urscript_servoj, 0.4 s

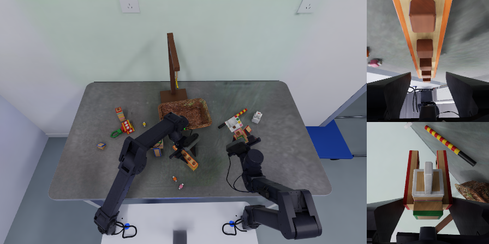R joints 3 74 14 53 4 -51, 363 -300 153, 99 -1 -14, -10 68 -73, 63. L joints -38 138 120 -79 43 106, 284 -59 61, -51 -47 -72, 66 -75 2, 50. Camera -92 -8 955, 56 -2 -83, -3 -100 1
servoj([0.0446, 1.2914, 0.2467, 0.9192, 0.0770, -0.8885]) # right
rq_move(72) # right
servoj([-0.6562, 2.4161, 2.0963, -1.3833, 0.7427, 1.8504]) # left
rq_move(109) # left

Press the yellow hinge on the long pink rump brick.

rq_move(192) # right
servoj([-0.6788, 2.4085, 2.0322, -1.3218, 0.7564, 1.8181]) # left
rq_move(110) # left
